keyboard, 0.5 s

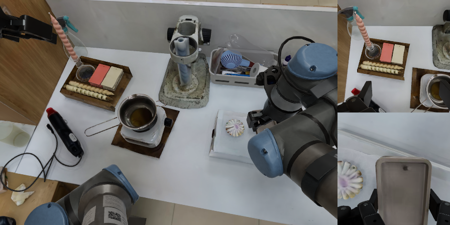R 237 655 262, 0 100 0, 99 0 12, 64. L -321 344 363, 10 88 46, 99 -2 -17, 88. Camera 753, -8 89 44, 100 9 0

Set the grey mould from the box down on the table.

R> d9 f5 w103 e6 x40
